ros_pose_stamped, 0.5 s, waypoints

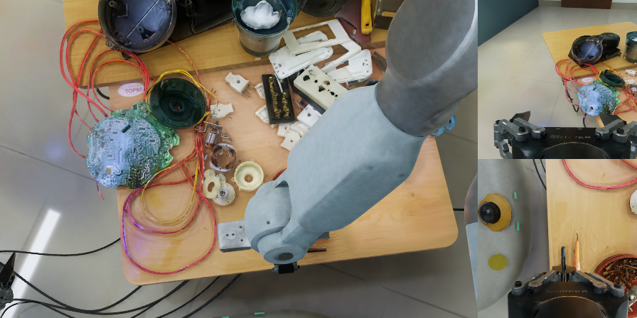R 264 -91 25, -1 -9 -100, 100 -5 0, 6. L 300 347 249, 79 -18 -59, -25 -97 -4, 104. Camera 132 8 1073, 28 -4 -96, -14 -99 0
right_pose: {position: {x: 0.2635, y: -0.0907, z: 0.0248}, orientation: {x: 0.724, y: 0.688, z: -0.035, w: 0.031}}
right_gripper: {position: 0.0064}
left_pose: {position: {x: 0.3002, y: 0.3469, z: 0.2488}, orientation: {x: 0.884, y: -0.121, z: 0.451, w: 0.041}}
left_gripper: {position: 0.1036}

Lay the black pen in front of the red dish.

right_pose: {position: {x: 0.2646, y: -0.0905, z: 0.0137}, orientation: {x: 0.725, y: 0.687, z: -0.035, w: 0.032}}
right_gripper: {position: 0.0000}
